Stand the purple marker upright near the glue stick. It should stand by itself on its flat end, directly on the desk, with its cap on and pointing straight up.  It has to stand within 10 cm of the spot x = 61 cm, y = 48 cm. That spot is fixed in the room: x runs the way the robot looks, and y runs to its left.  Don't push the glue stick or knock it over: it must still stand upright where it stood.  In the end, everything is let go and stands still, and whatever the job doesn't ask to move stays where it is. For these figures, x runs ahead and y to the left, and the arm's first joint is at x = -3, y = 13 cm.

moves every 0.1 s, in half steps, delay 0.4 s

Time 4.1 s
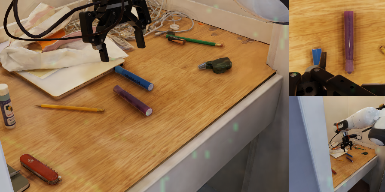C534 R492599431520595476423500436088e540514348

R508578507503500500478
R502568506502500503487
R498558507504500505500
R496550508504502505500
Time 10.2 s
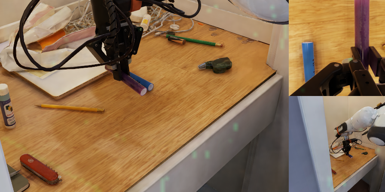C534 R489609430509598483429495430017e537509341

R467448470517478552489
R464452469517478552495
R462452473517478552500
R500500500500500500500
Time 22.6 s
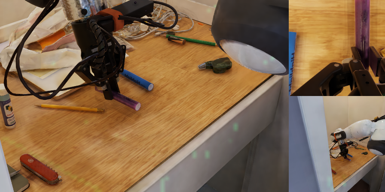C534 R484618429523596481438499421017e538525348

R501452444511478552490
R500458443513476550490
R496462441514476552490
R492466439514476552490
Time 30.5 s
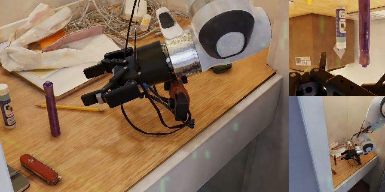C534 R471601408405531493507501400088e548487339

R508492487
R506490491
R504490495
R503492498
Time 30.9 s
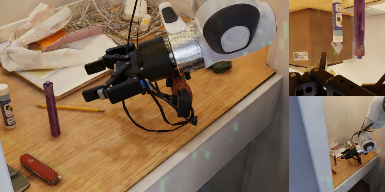C534 R471598406405531492508500400088e549484337

R503496500
hold
hold
hold
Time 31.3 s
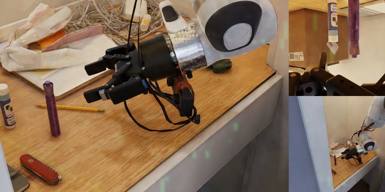C534 R472598405406531490510500401088e550483337

R497502500
R496502498
R497502500
hold
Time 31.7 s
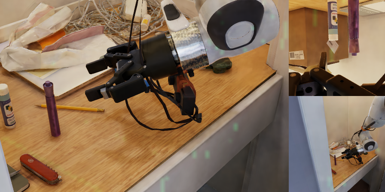C534 R473597405405531491510500401088e550483337

hold
hold
hold
hold
hold
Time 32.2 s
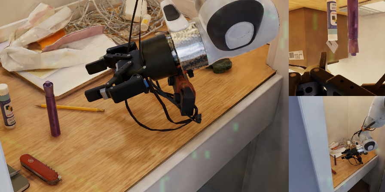C534 R472597405405531490510500401088e550483337

hold
hold
hold
hold
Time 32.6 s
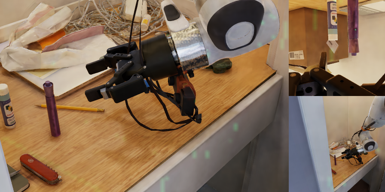C534 R473597405405531490510500401088e550483337

hold
hold
hold
hold
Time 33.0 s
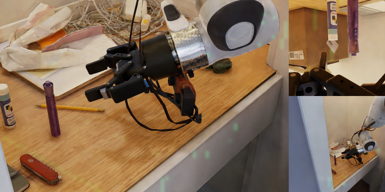C534 R472597405405531490510500401088e550483337

hold
hold
hold
hold
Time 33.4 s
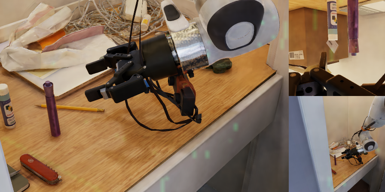C534 R472597405405531490510500401088e550483337

done
